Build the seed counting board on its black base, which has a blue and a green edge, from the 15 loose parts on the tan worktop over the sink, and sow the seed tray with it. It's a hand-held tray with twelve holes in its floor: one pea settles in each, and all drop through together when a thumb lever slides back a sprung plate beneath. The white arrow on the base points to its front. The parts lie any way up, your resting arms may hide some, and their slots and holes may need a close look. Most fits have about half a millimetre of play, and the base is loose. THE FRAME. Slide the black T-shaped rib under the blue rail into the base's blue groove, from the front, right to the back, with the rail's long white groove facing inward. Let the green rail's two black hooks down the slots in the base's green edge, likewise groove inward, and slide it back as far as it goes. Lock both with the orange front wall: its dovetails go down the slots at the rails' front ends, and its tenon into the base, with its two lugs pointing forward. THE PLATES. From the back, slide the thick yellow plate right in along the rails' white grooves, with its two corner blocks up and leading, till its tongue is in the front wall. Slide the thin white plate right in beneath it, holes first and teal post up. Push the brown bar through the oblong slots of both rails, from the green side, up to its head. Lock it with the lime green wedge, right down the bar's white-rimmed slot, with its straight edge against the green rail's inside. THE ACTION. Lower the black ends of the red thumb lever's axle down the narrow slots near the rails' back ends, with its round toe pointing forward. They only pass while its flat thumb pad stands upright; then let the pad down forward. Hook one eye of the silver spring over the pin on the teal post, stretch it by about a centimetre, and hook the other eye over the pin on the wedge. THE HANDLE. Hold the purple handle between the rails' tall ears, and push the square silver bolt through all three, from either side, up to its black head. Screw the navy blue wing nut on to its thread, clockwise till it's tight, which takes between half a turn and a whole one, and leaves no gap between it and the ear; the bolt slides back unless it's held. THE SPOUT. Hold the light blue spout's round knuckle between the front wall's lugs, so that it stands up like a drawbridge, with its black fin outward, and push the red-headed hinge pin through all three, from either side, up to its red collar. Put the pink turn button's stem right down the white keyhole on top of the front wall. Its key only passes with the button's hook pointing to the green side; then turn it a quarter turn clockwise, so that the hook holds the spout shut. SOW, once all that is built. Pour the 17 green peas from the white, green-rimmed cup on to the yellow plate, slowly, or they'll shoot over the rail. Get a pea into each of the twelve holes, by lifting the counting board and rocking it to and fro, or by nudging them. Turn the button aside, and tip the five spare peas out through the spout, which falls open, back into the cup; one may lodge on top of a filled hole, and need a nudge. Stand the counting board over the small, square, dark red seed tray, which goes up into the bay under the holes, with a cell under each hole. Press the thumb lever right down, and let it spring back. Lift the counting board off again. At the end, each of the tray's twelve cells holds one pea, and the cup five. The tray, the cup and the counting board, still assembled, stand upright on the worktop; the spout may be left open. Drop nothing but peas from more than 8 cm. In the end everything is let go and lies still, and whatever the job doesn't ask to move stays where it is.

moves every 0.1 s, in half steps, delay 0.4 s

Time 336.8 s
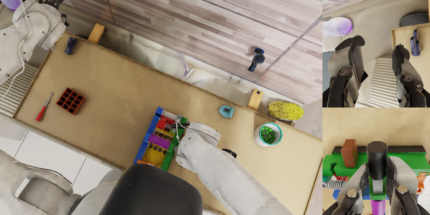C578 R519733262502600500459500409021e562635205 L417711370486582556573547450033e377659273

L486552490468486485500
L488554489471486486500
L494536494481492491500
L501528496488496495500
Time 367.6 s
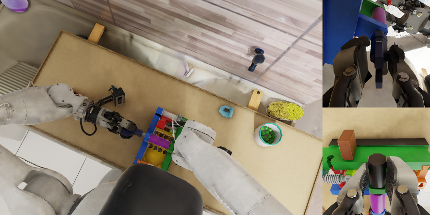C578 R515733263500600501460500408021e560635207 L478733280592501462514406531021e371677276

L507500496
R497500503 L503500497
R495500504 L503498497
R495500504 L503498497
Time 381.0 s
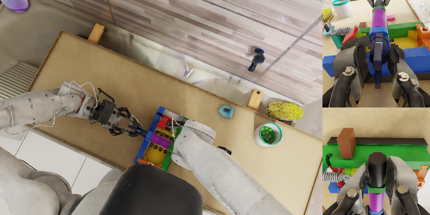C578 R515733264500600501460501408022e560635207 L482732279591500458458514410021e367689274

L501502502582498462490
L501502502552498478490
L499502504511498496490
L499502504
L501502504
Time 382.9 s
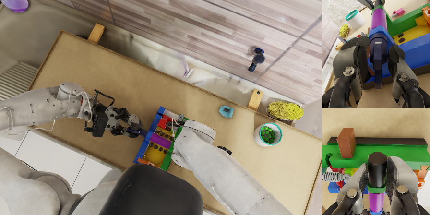C578 R515733264500600501460501408022e560635207 L482732279591500458465556425022e366689273

L501498502500500500478
hold
hold
R500500500500500500514 L501500502500500500522
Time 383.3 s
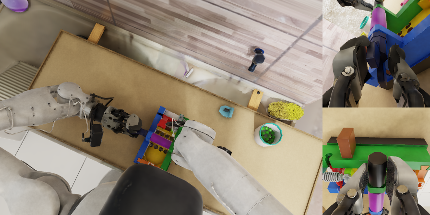C578 R515733264500600501460501408022e560635207 L482733279591500458475580445023e366689273

R500500500500500500514 L501500502500500500522
R497500503501500502509 L501498502500500500518
R497498503 L501496496
L501496496
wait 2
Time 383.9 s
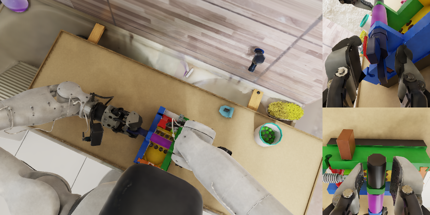C578 R515733263500600500460500408034e560635207 L482733280591501459475579445041e366689273

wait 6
R500470500 L481500508
R500440500 L462500518
R499456504 L472504519
R524482522504512499500 L476504516
R549490535503524497500 L467502516
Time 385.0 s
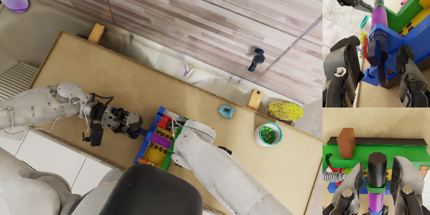C578 R515732263500600500460500408034e560635206 L482732279591500458474579445043e366689273

R544492533503522497500 L472502517
R538504528502520499500 L480492537507500496500
R545512532502524499500 L482482558512502490500
R550514535502524499500 L486480569514500490500
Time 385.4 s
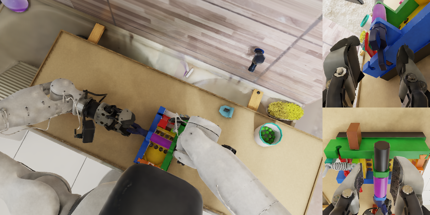C578 R518725266500600501455501411034e561634204 L475732282591500458474579445043e364690270

R554516538503526497500 L504464553517502486500
R557518541503528497500 L520448538522506485500e527478534
R546518534501522498500 L522452523521506485500e523478526
R543518531502520499500 L524452511517504486500
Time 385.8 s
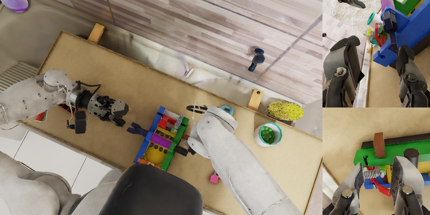C578 R527726273501600503441503419034e562635205 L471729290590498457478583449043e365689271

R545518532502522499500 L530446503517504486500
R550520533501524498500e496508520 L537436499518504484500
R529514520501514498500e493504512 L523462499512502490500
R529514520501514498500 L524464495508500491500
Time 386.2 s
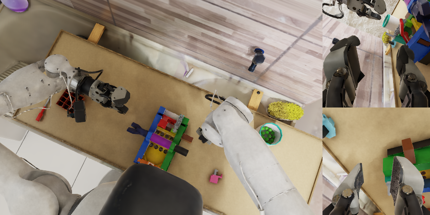C578 R537729280503600505428505431034e564637208 L474720297589494454486591461043e369686277

R540516529501520498500 L531450492509500489500
R548522533501524498500 L538436488512502486500
R529514518500514500500 L525460492508500491500
R529516518500514500500 L525460492504498493500
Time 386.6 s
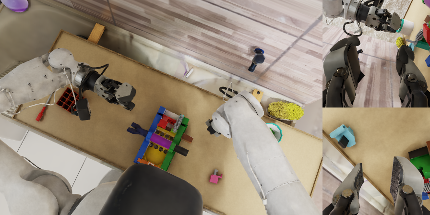C578 R545731286504600506420507441034e564638211 L479710297587491452494595471043e371684279

R540518527502520499500 L534448494505496490500
R548522533501524498500 L538438488507496489500
R529516520501514498500 L524462490505498494500
R510508505 L525462494501496496500
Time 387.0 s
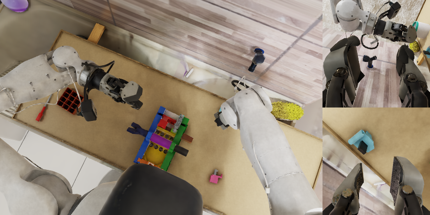C578 R552734291506600507413508452034e565641215 L485700295586487451501597476043e373682280

L537450499500492494500
L544440493502492493500
L528462496501496496500
L530466501498492499500
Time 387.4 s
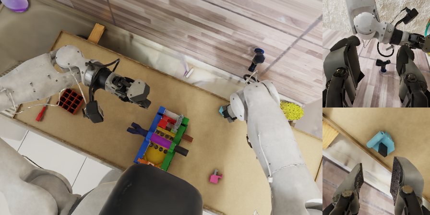C578 R559737296507599507408509463034e565644218 L491690294587483453507597479043e374680280

L543458512494484500500
L550448507494484500500
L532470503496492501500
L533478513493486504500
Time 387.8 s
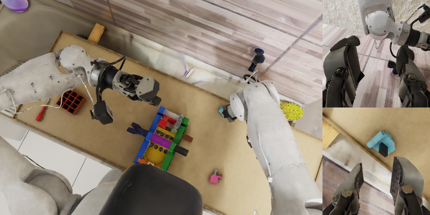C578 R559737297507599508408509463034e565644218 L498681294589480458512597479043e375678281

L548474533488476508500
L539476519492482507500
L537486524491480511500
L543494539486474515500
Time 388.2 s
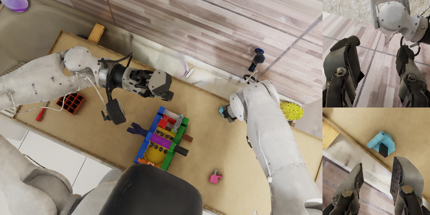C578 R559737296507599507408510463034e565644218 L507673297593479469514596476043e377675282

L540500542486472517500
L534510542487472519500
L528516542487474519500
L524520539486474521500
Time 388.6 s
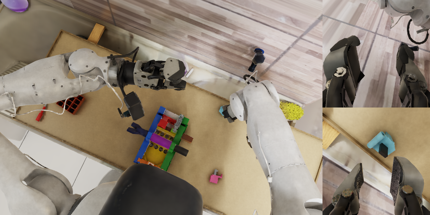C578 R559737296507599507408510463034e565644218 L515669304598484488511594469043e379671283

L516526539486474523500
L511528534488476522500
L506534532486476523500
L501536529484476524500
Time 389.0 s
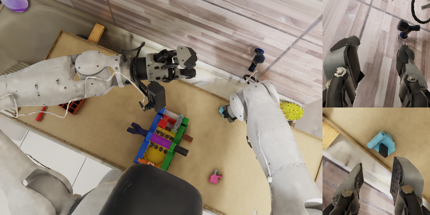C578 R559737296507599507408510463034e565644218 L522672314599498510506591460043e383667284

L495536525486476523500
L493536523487476525500
L488540514485478527500e523466493
L485540511485480527500
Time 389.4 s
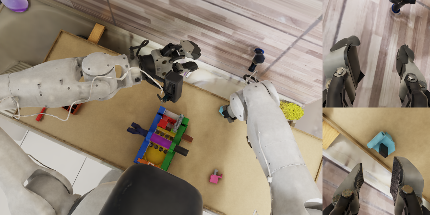C578 R559737296507599507408510463034e565644218 L523679322595517527499587450043e386662284

L478542505485482527500
L477542501484482528500
L474540491484482528500
L473538485484484530500
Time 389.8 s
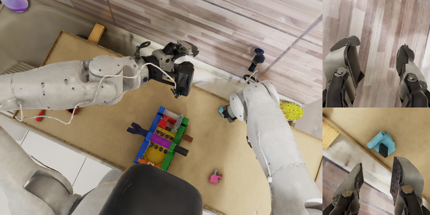C578 R559737296507599507408510463034e565644218 L521688326583539539492579439043e390656283

L470536476484488530500
L468532472484488530500
L468530464482490531500
L470528457482492531500
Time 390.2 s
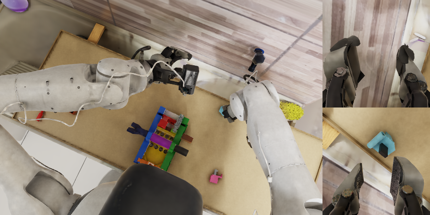C578 R559737296507599507408510463034e565644218 L515698325567560543485568428043e395651282

L470524451482496531500
L469522447480498531500
L482510470491498517500
L486510467492500515500
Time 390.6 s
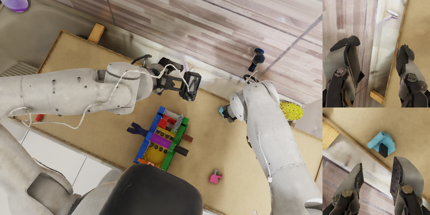C578 R559737296507599507408510463034e565644218 L508706317548579537478552418043e400646280

L477518446484500524500
L485512457487502519500e526480488
L489510457488504516500e525480486
L483516445486504521500
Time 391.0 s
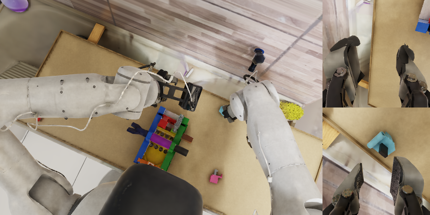C578 R559737296507599507408510463034e565644218 L503710308532590528471538412043e405642278

L486516448489504520500
L494518447490504516500
L496524439488506516500
L496526439488506516500
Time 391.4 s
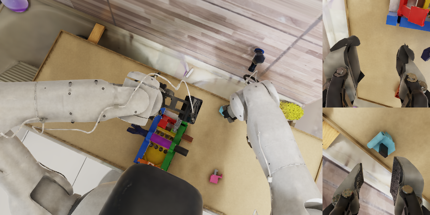C578 R559737296507599507408510463034e565644218 L499713296519597517465523409043e409639276

L496518461493504512500e530482482
L502518472496502507500e528482481
L505520475497500505500
L503522476497500505500
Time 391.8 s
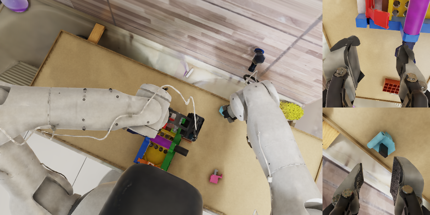C578 R559737296507599507408510463034e565644218 L497717284508599508459510409043e415636275

L504520478497500505500
L503516482
L502512485497502503500
L502510487
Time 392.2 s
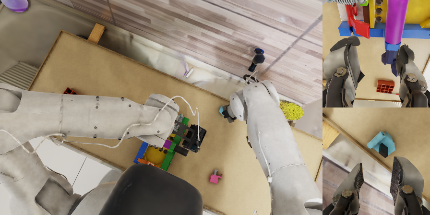C578 R559737296507599507408510463034e565644218 L498721277503600504458505410043e420634273

L503510491e512494490
L501508491e512492490
L498506494
L500508494499500502500
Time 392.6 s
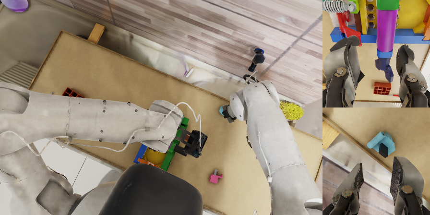C578 R559737296507599507408510463034e565644218 L498724274501600502457502410043e423634272

L502508493
L501504496
hold
hold
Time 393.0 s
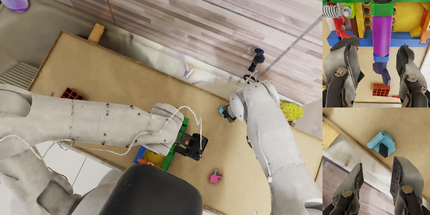C578 R559737296507599507408510463034e565644218 L499725272500600502456502410043e425633271

hold
L500520500
L500534500
L496538499499498502500
L496530501
L496518501
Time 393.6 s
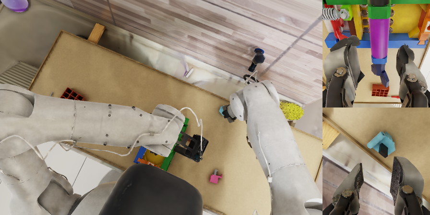C578 R559737296507599507408510463034e565644218 L499726271500600501456501410043e426633272

L498514501
L500516500
L498516501
L498514501
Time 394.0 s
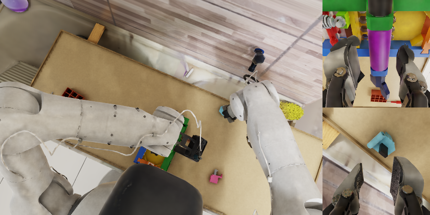C578 R559737296507599507408510463034e565644218 L499732271500600501457501410043e428634273

L498514501
L498512501
L498510501
L498510501
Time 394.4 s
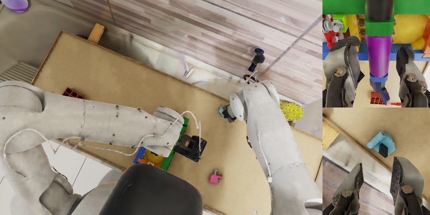C578 R559737296507599507408510463034e565644218 L499734271500600501457501410043e429635274

L498508501
L498504501
L500502500501500502460
L500502500501500502460
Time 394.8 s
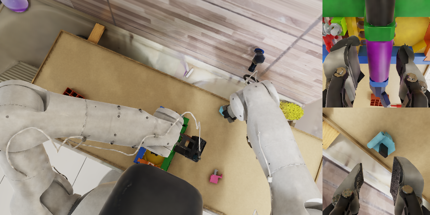C578 R559737296507599507408510463034e565644218 L499736271500600501457501410043e429635274

L500500500500500500469
L500500500500500500471
L500500500500500500471
L500500500500500500471
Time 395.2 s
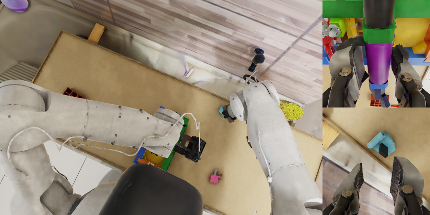C578 R559737296507599507408510463034e565644218 L499737271499600501457501410030e430635274

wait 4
R501500502507512510500 L500482500
R499500502514522519500 L500464500
R502498499518526524500 L488456510499484498490
R499498498520526523500 L482456522501468496490
R501498498520526523500 L470468526502462499490
R499498498518524524500 L469480522502462499490
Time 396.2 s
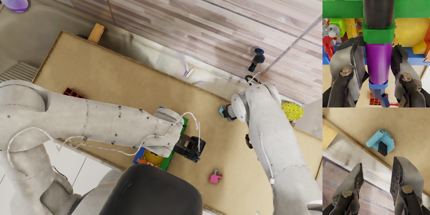C578 R559738297503599511405507468034e567644217 L498736271498600500457499410029e429635274

R500500500518526524500 L469486522501462498490
R500500500517526522500 L469486522501462498490
R499498496517524522500 L467488523502462499490
R499498498518526524500 L467490523502462499490
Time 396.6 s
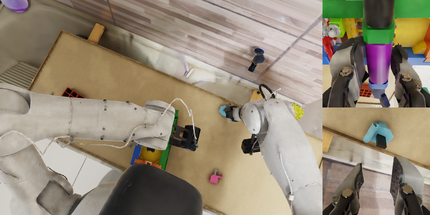C578 R559737297490596525401493487034e576645208 L493730274498600499478499402029e422633272

R499498498518526524500 L469490522502462499490
R499500498518524524500 L469492522501462498490
R498498499518526524500 L469492522501460498490
R499500498518526524500 L469494522501460498490
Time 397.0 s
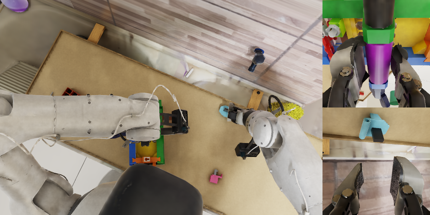C578 R559737297481590541402478504034e583648200 L486729278498600499507499400029e415633270

R498500499518524524500 L469494522502462499490
R499500498518526524500 L469496522502462499490e475496480
R499500498518526524500 L469496522501462498490
R497502497518524524500 L470496524501462498490
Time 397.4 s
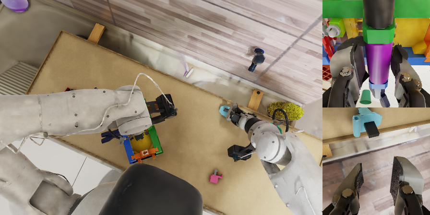C578 R559737298476579556410461517034e591653192 L479728282498600499535499406029e409633268

R497504497509514514500 L469498522501462498490
R496504495500504506500 L469500522501462498490
L469502522501462498490
L469504522502460499490
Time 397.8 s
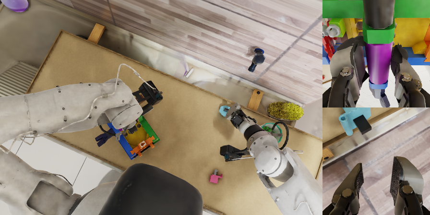C578 R559736298476566571422444526034e596660185 L471729286498600498560500420029e404633266

L475510520502466499490
L482512516501476498490
L485512513501480498490
L490508509499484498490
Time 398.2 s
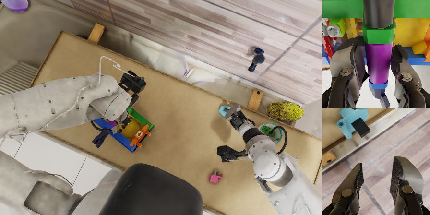C578 R559737297476564573425440528034e598663184 L464730290498600498580500441029e399634265

L497508505501494498490
L503508503
L502508501e508496500
L503506503e510494499
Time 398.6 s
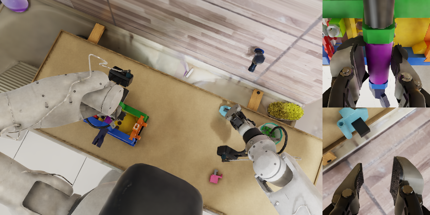C578 R559737297476564573426440529034e598663184 L460734293499600497590500456029e396636265

hold
L502500501
L502504499
L501504498
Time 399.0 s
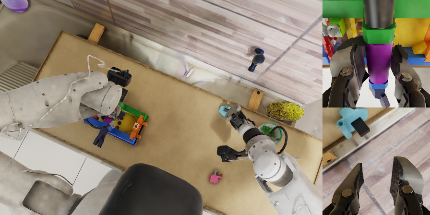C578 R559737297476564573426440529034e598663183 L459736293499600497591499458029e396636265

hold
hold
hold
hold
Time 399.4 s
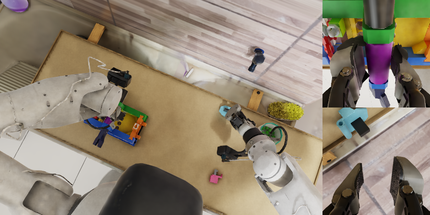C578 R559737297476564573426440529034e598663183 L459737293499600498591500457029e396636265

L502500499500500500518
L502500499500500500518
L502500499500500500515
hold
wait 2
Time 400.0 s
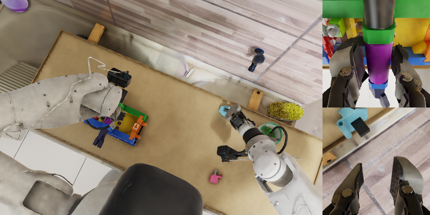C578 R559737297476564573426440529034e598663183 L459737293499600498591500458036e396636265

hold
R499500502494512500500 L501470502
R497498505486526502500 L501440502
R490498503490514501500 L502454506
R490498503491512499500 L508462525505506490500
R497502503487520500500 L510456541505512482500
